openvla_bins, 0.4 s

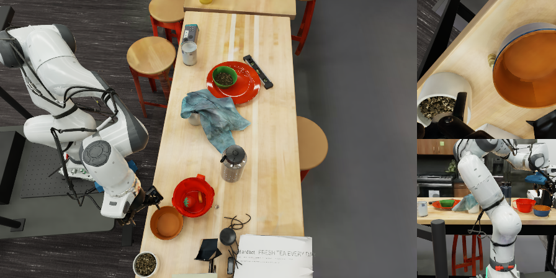R -204 254 882, 17 65 74, 82 -51 26, 88. Camera 1040, 0 -45 -89

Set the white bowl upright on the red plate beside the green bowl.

117 158 118 125 140 142 255
